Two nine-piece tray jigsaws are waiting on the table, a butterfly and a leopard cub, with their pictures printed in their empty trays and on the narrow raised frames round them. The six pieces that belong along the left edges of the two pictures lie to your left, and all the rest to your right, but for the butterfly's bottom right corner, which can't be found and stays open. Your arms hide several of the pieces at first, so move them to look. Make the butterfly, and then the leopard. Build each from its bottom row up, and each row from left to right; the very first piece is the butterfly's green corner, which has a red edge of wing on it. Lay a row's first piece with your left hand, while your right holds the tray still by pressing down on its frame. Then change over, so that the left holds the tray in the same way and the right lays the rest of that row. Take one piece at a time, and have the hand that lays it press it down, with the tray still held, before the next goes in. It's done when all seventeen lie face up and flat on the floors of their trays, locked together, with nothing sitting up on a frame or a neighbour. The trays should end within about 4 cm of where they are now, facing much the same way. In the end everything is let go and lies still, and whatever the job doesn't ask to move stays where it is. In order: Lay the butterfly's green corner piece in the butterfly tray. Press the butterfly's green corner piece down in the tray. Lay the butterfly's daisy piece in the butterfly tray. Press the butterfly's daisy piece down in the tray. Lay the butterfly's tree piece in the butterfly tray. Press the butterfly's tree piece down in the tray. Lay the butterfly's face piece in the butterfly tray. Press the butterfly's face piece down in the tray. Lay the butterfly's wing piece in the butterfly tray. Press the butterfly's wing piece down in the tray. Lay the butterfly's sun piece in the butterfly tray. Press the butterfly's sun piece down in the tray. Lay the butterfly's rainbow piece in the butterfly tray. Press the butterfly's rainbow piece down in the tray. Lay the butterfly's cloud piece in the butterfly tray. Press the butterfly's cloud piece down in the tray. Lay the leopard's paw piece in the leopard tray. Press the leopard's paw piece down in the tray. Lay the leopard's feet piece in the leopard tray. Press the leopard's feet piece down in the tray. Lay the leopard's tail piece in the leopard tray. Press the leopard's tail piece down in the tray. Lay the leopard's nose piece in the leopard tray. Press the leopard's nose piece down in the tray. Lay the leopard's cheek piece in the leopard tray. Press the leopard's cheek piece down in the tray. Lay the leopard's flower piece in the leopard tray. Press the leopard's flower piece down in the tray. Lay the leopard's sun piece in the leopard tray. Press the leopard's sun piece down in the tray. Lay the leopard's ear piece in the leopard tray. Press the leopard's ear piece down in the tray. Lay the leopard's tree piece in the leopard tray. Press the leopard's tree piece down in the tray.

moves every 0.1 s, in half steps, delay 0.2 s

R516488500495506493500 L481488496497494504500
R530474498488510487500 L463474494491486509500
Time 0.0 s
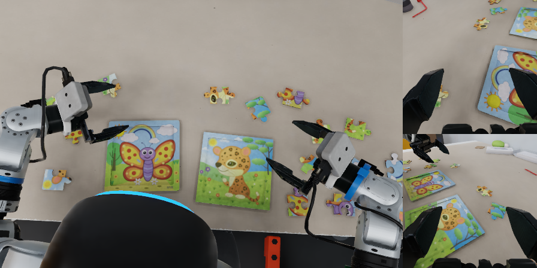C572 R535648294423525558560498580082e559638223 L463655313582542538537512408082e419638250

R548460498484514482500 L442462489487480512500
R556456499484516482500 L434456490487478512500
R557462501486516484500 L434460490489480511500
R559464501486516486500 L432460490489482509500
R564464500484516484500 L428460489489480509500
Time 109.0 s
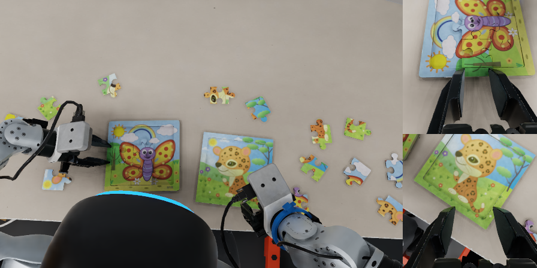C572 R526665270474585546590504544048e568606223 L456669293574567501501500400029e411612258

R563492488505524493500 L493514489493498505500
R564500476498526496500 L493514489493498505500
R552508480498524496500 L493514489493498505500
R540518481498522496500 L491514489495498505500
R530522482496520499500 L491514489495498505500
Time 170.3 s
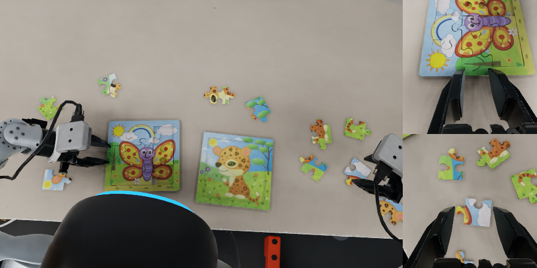C572 R576665284452582532558502582049e568615238 L455669293574567501502500400029e411611258

R523508493500508498500 L493514489493500505500
R519506494500506498500 L493514489493500505500
R515504494500506498500 L493514489493498505500
R513500492 L493514489495498505500
R509498495 L493514489493498505500
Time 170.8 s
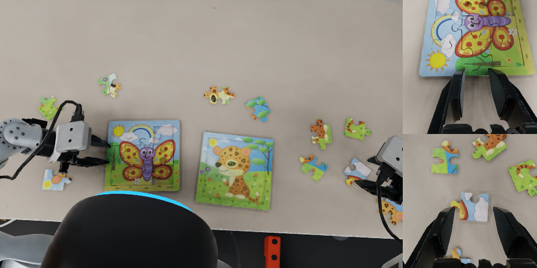C572 R579667284453582534560501580049e568617240 L455669293574567501501500400029e411611258

R509500495 L493516489493498505500
R509500495 L493516489493498505500
R509500495 L493514489493498505500
R505498495 L493514489493500505500
R503500496 L493514489493500505500
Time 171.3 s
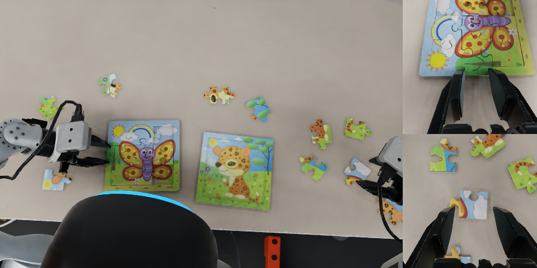C572 R579667284454582534561501580049e568617240 L455669293574567501502500400029e411611258

L493514489493498505500
L493514489495498505500
L493514489495498505500
L493514489493498505500
L493516489493498505500
R500504500500504500500 L493516489493498505500
R502510498500506500500 L493514489493498505500
R500516500500508500500 L493514489493500505500
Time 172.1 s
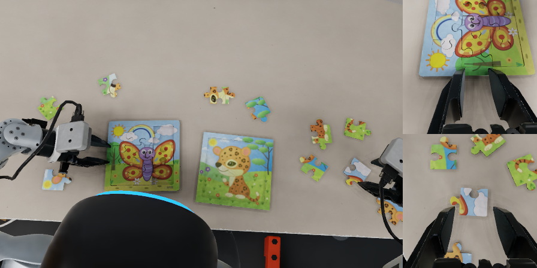C572 R580667283454582535561501579049e568617239 L455669293574567501502500400029e411611258

R500520502500508500500 L493514489493500505500
R498524498 L493514489493498505500
R497526494496502502500 L493514489493498505500
R499518494 L493514489493498505500
R501512494 L493514489493498505500
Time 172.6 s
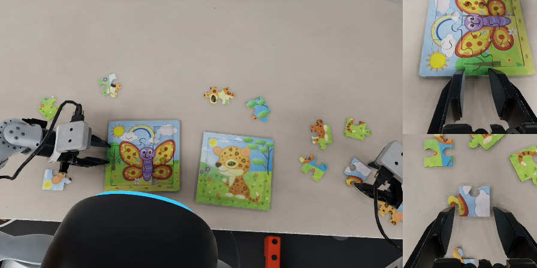C572 R580671283455582537565501576049e568618238 L455669293574567501501500400029e411611258

R499510492494500499486 L493514489493498505500
R499510490494500499486 L493516489493498505500
R499510490494500499491 L493516489493498505500
R499510490 L493514489493498505500
R499510492 L493514489493498505500
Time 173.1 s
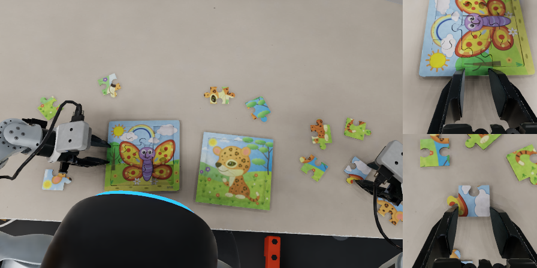C572 R580671284456581538566500575039e567619239 L455669293574567501501500400029e411611258

R499510492 L493514489493498505500
R499500494498498500506 L493516489493498505500
R500490498 L493514489493498505500
R500480498 L493514489493498505500
R500468500 L493514489493498505500
R500472504 L493514489493498505500
R499478510508502501500 L493516489493498505500
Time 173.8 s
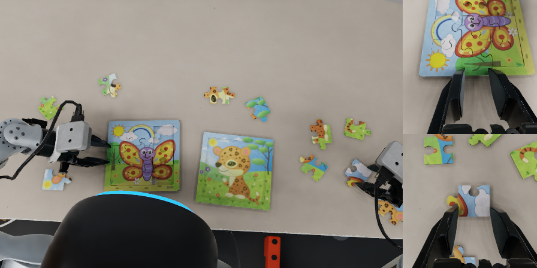C572 R580670282456583535565503576039e568618239 L455669293574567501501500400029e411611258

R499486512508502501500 L493516489493498505500
R503486512508502499500 L493514489493498505500
R504486514508502499500 L493514489493500505500
R503486512508500499500 L493514489493500505500
R503488510 L493514489493498505500
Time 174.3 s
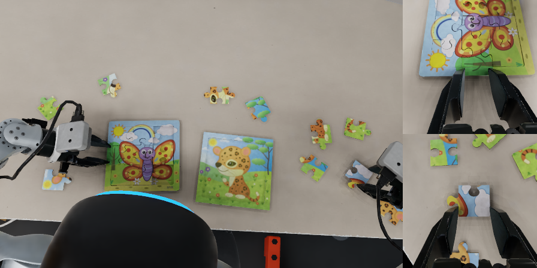C572 R580669282455583534565504576039e568617237 L455669293574567501501500400029e411611258

R501492506 L493514489495498505500
R502496504 L493514489495498505500
L493514489493498505500
L493516489493498505500
L493516489493498505500
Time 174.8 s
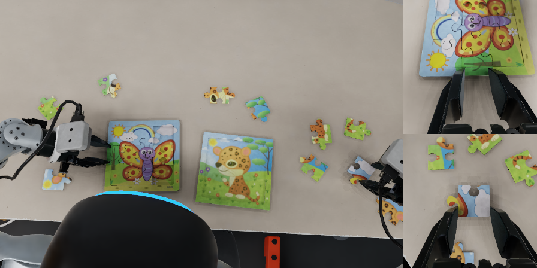C572 R580667283456582537565501576039e568616237 L455669293574567501501500400029e411611258

L493514489493498505500
R476488503498494500500 L493514489493500505500
R453476508498488500500 L493514489493498505500
R425474515500484500500 L493514489493498505500
R412484523502482502500 L493514489493498505500
R408490521502484502500 L493514489493498505500
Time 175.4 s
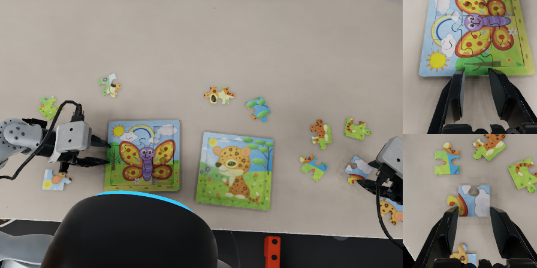C572 R577665283455583534562501579039e569613235 L455669293574567501501500400029e411611258

R433494516500488502500 L493514489493498505500
R435496514500488502500 L493514489493498505500
R431498516500488502500 L493516489493498505500
R418500518500484500500 L493516489493498505500
R439500514500488500500 L493516489493498505500
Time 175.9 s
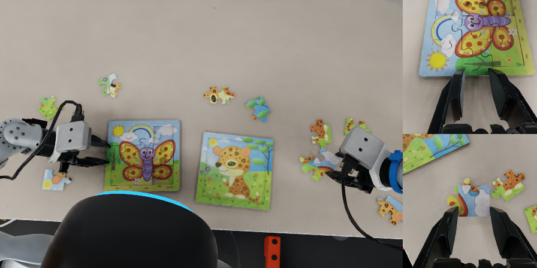C572 R561663287451582529553502585039e569608234 L455669293574567501501500400029e411611258

R437500512500488498500 L493514489493498505500
R431498514502486498500 L493514489493498505500
R416498518502484500500 L493514489493498505500
R441500513502488500500 L493514489493498505500
R441500511500488498500 L493514489493498505500
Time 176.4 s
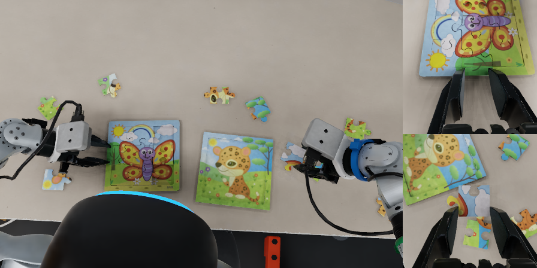C572 R545663290447582524544502590039e569609236 L455669293574567501501500400029e411611258

R435500514500486498500 L493516489493498505500
R417502516500482498500 L493516489493498505500
R445504509500488496500 L493514489493498505500
R442504507500490496500 L493514489493498505500
R435502510500488498500 L493514489493498505500
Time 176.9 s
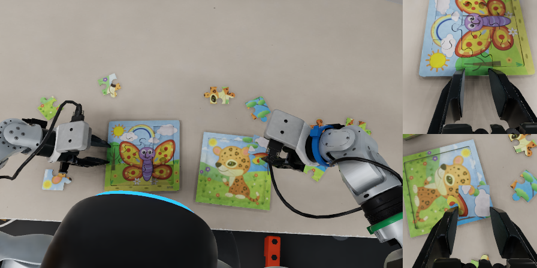C572 R530662294445581519535502594039e567614243 L455669293574567501501500400029e411611258

R417500514502482498500 L493514489493498505500
R445502511501488496500 L493516489493498505500
R445504511501488496500 L493516489493498505500
R435502514502488498500 L493514489493498505500
R417500516502484500500 L493514489493498505500
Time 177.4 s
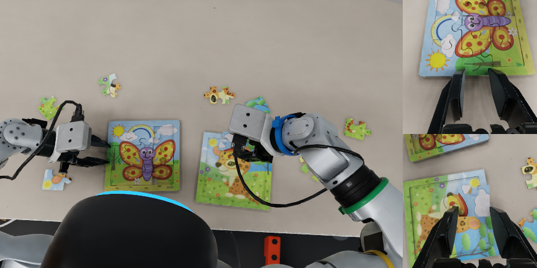C572 R516663296444582514526502597039e563619252 L455669293574567501501500400029e411611258

R447502513500490498500 L493514489493498505500
R447502513501490496500 L493516489493498505500
R437500516501488496500 L493514489493498505500
R422498518504484498500 L493514489493498505500
R446502517502488498500 L493514489493500505500
